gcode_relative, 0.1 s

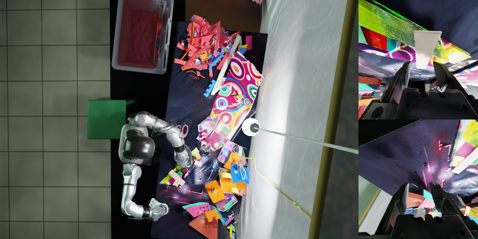R 217 -352 94, 25 -7 -96, 27 96 0, 42. L 325 -80 20, 40 -7 -91, 19 98 0, 46. Camera 258 211 2006, -3 -2 -100, 99 16 -3

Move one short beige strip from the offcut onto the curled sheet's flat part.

T1 G91 G1 X0.0 Y0.0 Z0.0 A0.0 B0.0 C0.0 S42.3
T2 G91 G1 X0.1 Y-0.3 Z-2.0 A0.0 B0.0 C0.0 S45.9
